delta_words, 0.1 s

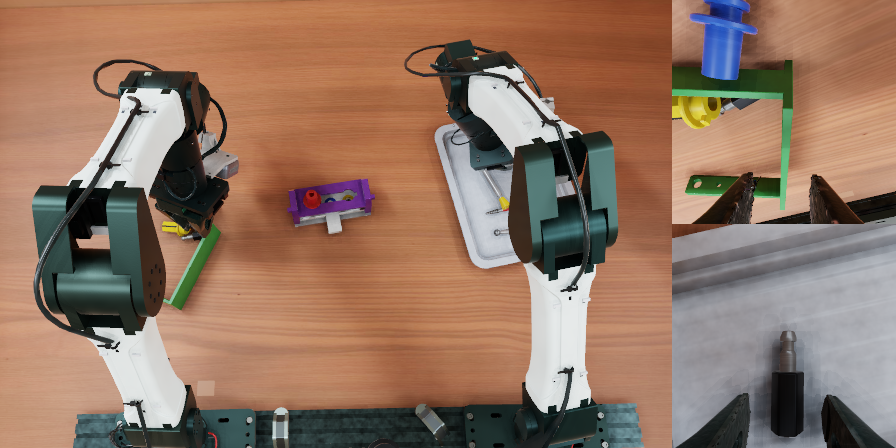R 269 872 421, 50 86 -1, -3 1 -100, 33. L -224 815 279, -4 93 -36, 91 -11 -39, 25. Camera 892, -2 95 33, 100 2 0

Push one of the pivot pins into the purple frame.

R down 3 away 1 tipnear 1 open 1 L right 0 open 1
